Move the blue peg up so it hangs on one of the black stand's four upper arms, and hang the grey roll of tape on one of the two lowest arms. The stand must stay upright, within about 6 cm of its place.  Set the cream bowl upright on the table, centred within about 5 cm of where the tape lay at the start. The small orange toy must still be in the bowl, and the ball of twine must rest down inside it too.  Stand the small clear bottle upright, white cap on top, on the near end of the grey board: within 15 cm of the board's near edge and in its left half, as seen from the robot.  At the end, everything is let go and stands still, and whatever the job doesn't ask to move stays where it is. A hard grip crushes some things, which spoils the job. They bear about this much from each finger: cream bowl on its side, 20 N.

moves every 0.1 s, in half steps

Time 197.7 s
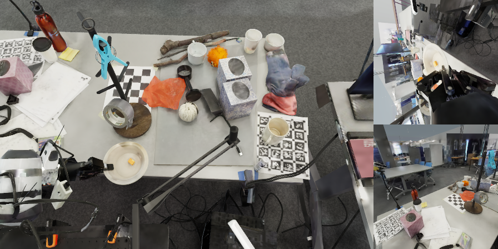C563 R427716316577559523444581482012e398573249

R417490537503506495500
R415498544503508495500
R419504546502508493500
R418512554502508493500
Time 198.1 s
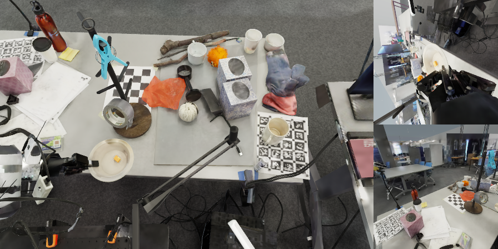C563 R415715319578559521443581484012e393574250

R417518560502508493500
R427520559502506493500
R426524565501506494500
R427526569501506494500
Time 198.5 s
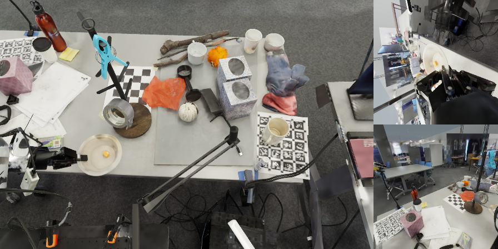C563 R404717325578559520443581486012e388578256

R436524565501504494500
R437528572501504494500
R435532576501504494500
R443530570501504494500
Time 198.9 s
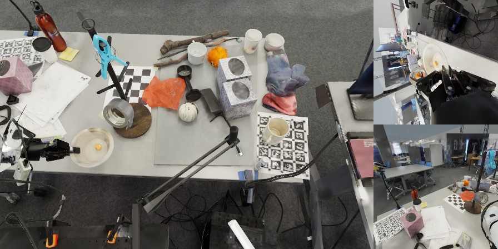C563 R395719333578560519442580486012e383582262

R439534575501502494500
R438536576501502494500
R444534571501504494500
R441536574501504494500
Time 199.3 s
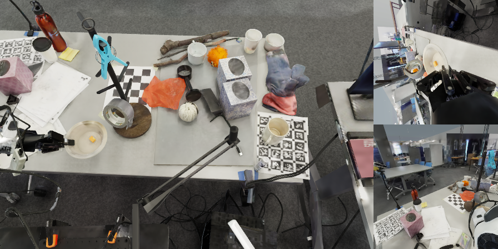C563 R387722342578560519442580486012e379588268

R438538576501504494500
R443536570502504496500
R440538572
R439540575
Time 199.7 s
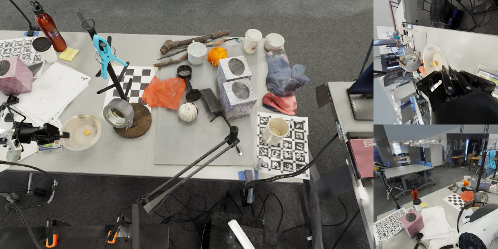C563 R380726351577560519441580486012e375595274

R445538569501504494500
R441540571501504494500
R438544574499504496500
R445540566
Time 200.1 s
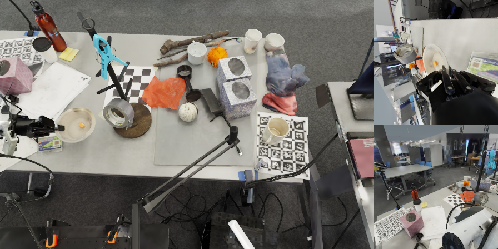C563 R371729360577561520441580485012e371603279

R445544566500504497500
R450546562500506497500
R456544554502506496500
R468550543500506497500
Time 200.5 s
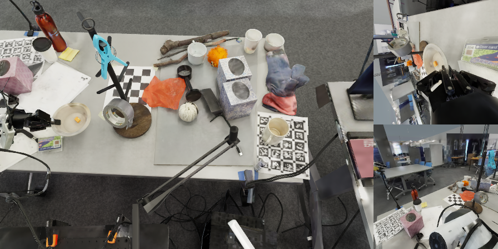C563 R365732367577561520441579485012e368611282

R476554531500506497500
R484552522500506497500
R490542516500506497500
R493536511500506497500
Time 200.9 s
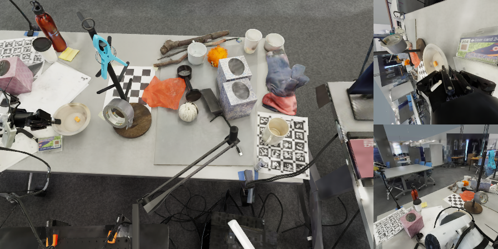C563 R362738370576562519440578485012e366617285

R496534508
R498534504
R500536503
R500536503
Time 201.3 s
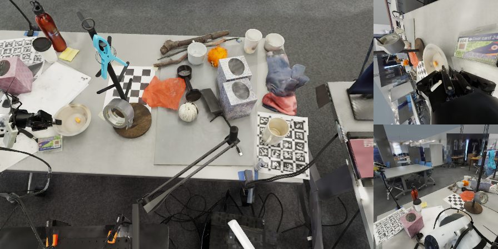C563 R362740370576562519440578485012e366619285

R500534503
R498530504
R499524506
R499520506
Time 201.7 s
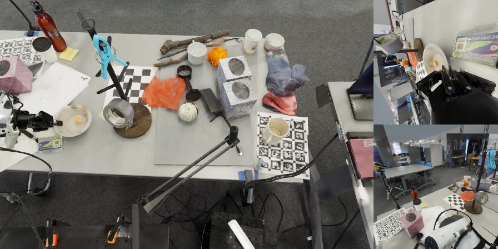C563 R362742370576562518440578484012e365621286

R500518503
R500518503
R501518502
R501516502
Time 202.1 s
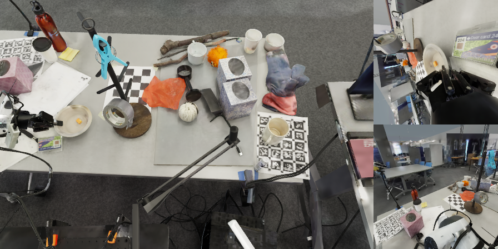C563 R362743371577562518440579485012e365622286

R500512500
R498506501
hold
hold
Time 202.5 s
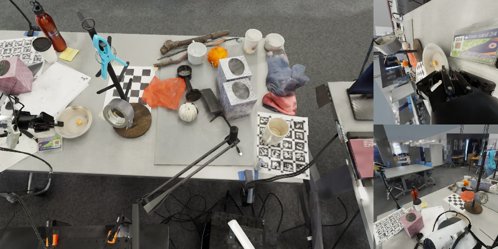C563 R362744371578561517441579486012e365625287

hold
hold
hold
hold
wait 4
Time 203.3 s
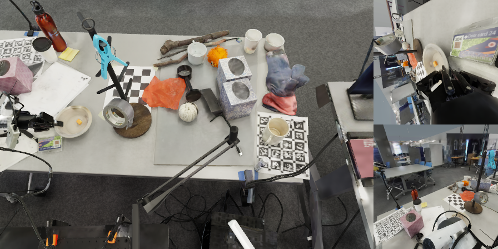C563 R362744371577561517441579487012e365625287

R503498498500498503512
R503498498500498503512
R503498498500498503509
hold
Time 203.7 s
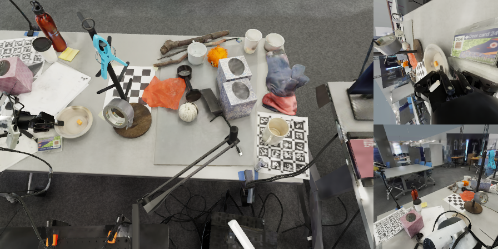C563 R362744371578561517441579486024e365625287

hold
hold
hold
hold
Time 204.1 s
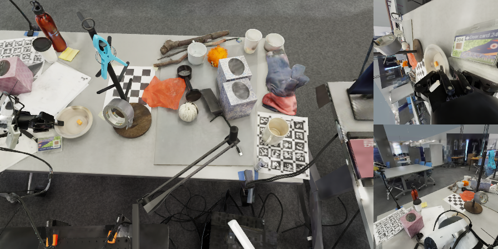C563 R362744370577562517440579486024e365623287

hold
hold
R482482499
R464464496
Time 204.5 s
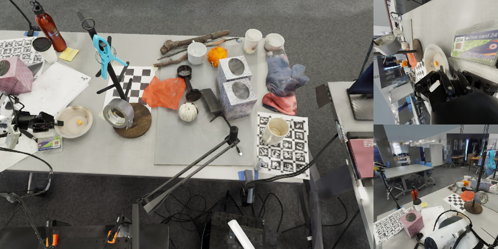C563 R361744370576562518439578486024e365622287

R457446488502502499526
R456434479502504499526
R483436465506508501523
R510444454508510504514
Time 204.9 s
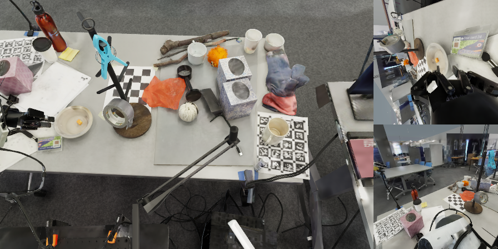C563 R355736369575563520438577488048e366618284

R534452443509514505505
R546456439509514508500
R550460438510514513500
R555458437510516513500
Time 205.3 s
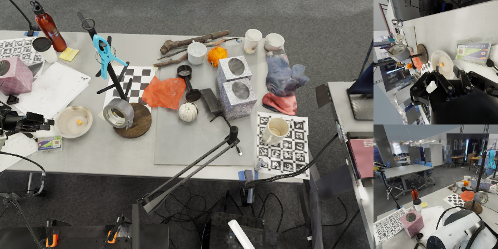C563 R360730363574564520435576496050e369607280

R558458437511516514500
R556456439511516514500
R558454434512516516500
R563450431514516517500
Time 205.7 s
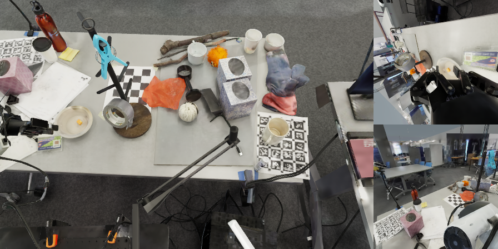C563 R368725355571568519430571506050e375596275

R566446428516516518500
R554454445512514516500
R556452449514514515500
R559452452515516516500
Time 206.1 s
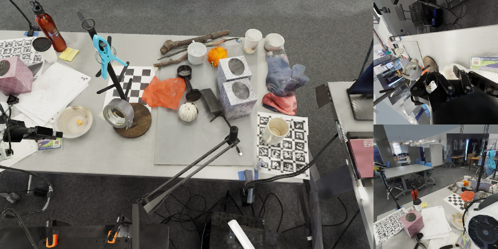C563 R376719346567572519426565516050e382585266

R566452448516516518500
R551462465513512513500
R559462469514514515537
R565462472515516516537
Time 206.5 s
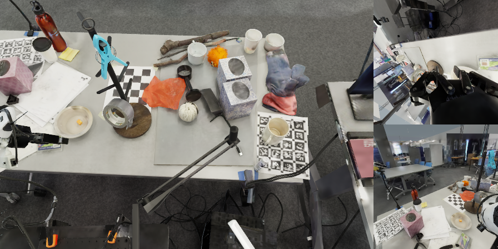C563 R385714339563575519423558525058e389578257

R572462475516518518534
R585464479518520519525
R592464484518522519515
R590468488518522519506
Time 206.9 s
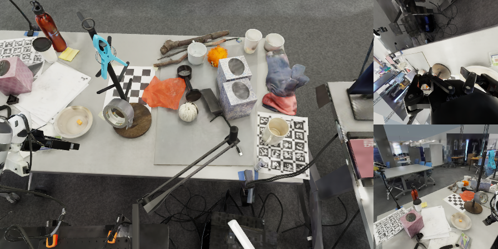C563 R397711334558579518421549537088e395573249

R590472495518524519500
R591478500518524519500
R593480506518524519500
R596482509517526522500
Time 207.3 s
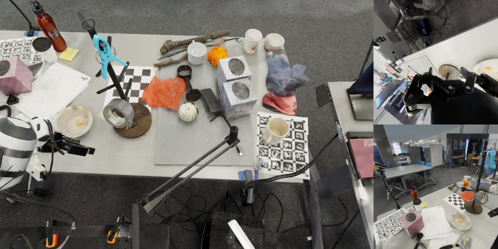C563 R410710332552584518422538550087e402570243

R598482512517526522500
R599482514518526519500
R602482514518526519500
R602482514518526519500
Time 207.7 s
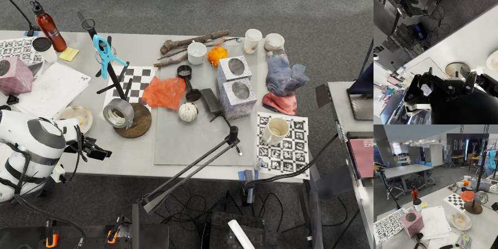C563 R424710331544588517426525563087e407569239

R604482516518526519500
R606482516516526518500
R609482516516524518500
R609482516514524517500
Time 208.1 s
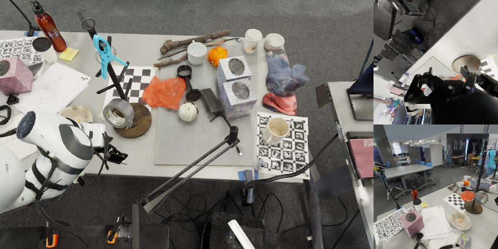C563 R438710331537591519434511574087e411569238

R612484517514524517500
R612486517512524519500
R612488517512524519500
R606494522511520517500
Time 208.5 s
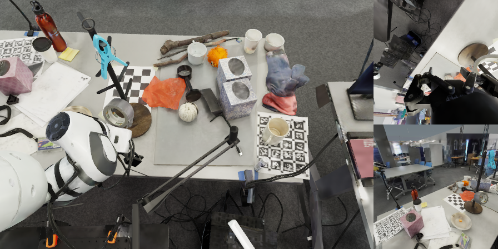C563 R452708330530593521444499583087e414569237

R597500526510516513500
R590504531509514511500
R590504534507514509500
R587506544505512506500
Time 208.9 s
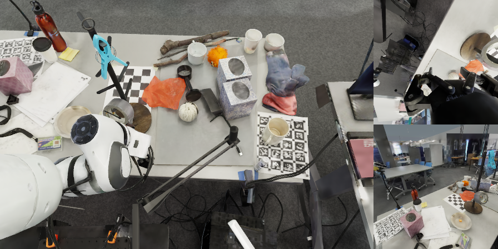C563 R461708331524594524452490587087e416570240

R586508552504510505500
R583510557502508503500
R579512562502506503500
R579520578502506503500
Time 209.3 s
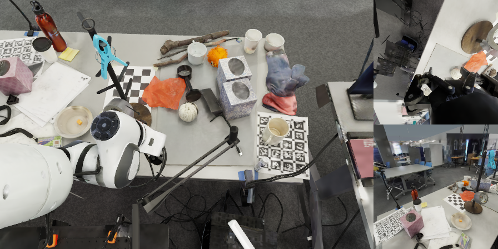C563 R469709335522594525458486590087e418572245

R580526592502504503500
R573530597501504502500
R568536607
R562540612
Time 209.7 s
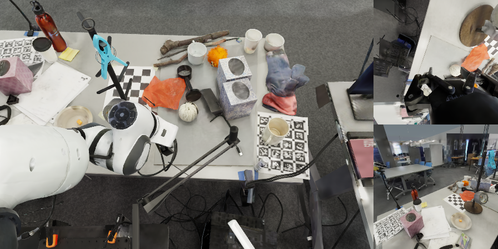C563 R477712345521594526461483591087e421576254

R557542618
R548534597
R546536598
R546536598
